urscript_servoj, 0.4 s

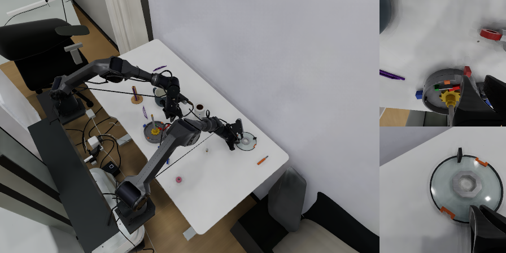R joints 11 161 -111 -66 31 103, 575 -289 18, 53 -37 -77, -58 -82 0, 5. L joints -34 152 -118 -5 68 -42, 370 10 73, -17 -2 -99, 15 -99 0, 23. Camera -2 -611 1095, 34 43 -84, 78 -62 0
servoj([0.1845, 2.8182, -1.9347, -1.1511, 0.5398, 1.7917]) # right
rq_move(243) # right
servoj([-0.5898, 2.6583, -2.0626, -0.0940, 1.1795, -0.7289]) # left
rq_move(196) # left

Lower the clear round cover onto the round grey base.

servoj([0.2214, 2.6703, -1.8252, -1.1214, 0.4547, 1.6206]) # right
rq_move(255) # right
servoj([-0.5216, 2.4097, -1.8427, 0.0220, 1.0396, -1.0748]) # left
rq_move(185) # left
